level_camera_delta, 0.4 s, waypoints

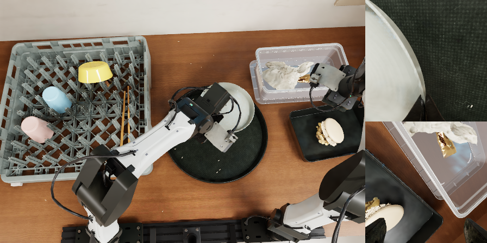R 437 692 369, 11 91 39, 46 -40 79, 67. L 73 777 292, 24 93 26, -64 36 -69, 3. Camera 881, -1 93 37, 100 1 0

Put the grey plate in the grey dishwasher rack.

R500500500500500501501 L502480504505499497497
